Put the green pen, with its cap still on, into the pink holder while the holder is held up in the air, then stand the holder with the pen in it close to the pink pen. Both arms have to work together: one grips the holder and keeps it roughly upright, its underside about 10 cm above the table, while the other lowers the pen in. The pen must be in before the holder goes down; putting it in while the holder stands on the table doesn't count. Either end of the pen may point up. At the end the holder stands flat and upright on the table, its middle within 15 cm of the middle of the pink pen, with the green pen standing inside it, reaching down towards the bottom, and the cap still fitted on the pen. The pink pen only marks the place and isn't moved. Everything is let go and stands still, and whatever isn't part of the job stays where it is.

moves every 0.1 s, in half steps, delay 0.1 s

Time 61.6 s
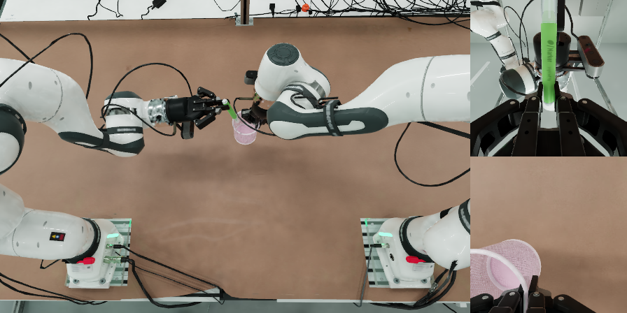C571 R519716354489599500599511497006e616598294 L496676353597474497503500600016e390596299

hold
hold
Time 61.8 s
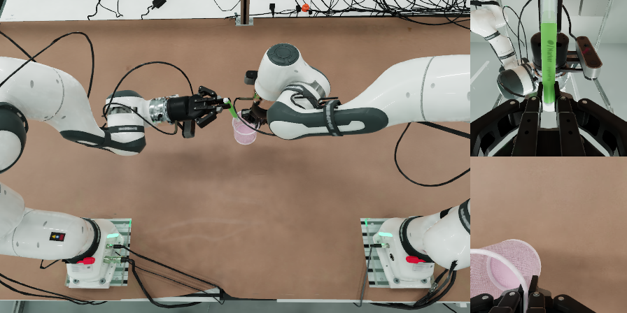C571 R519716354489599500599511497006e616598294 L497676354597474497503501600016e390596300

L498498498
L498498496
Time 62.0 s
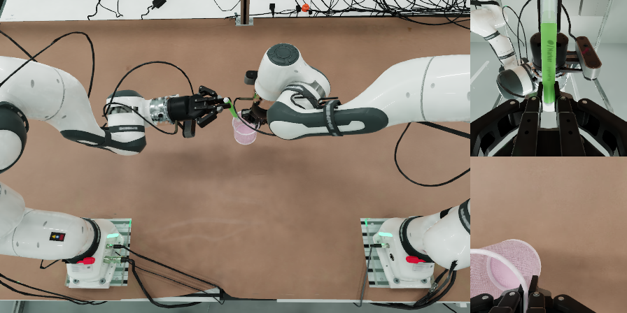C571 R519716354489599500599511497006e616598294 L497676354597474497503501600016e390596300

L498498496
L496498496
L496498498
L496498498
L496498498
L496498498
L496498498
L496498498
L496498498
L496498498
L496498498
L498506496
L500512496
L506532496
L510548496
L518572496
